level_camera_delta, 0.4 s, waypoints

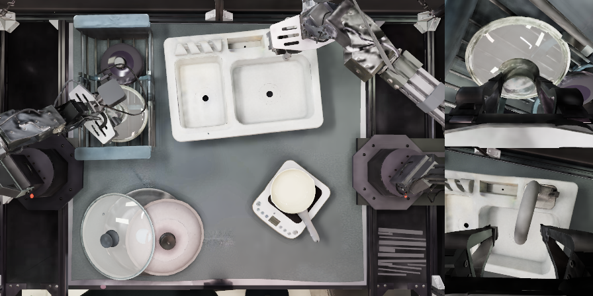R 150 749 241, -19 97 17, 97 15 21, 55. L -272 887 110, 29 94 19, -58 1 81, 40. Camera 959, 1 100 2, 100 -1 0

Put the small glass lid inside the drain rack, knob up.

R500500500500500500477 L500500500500500500515
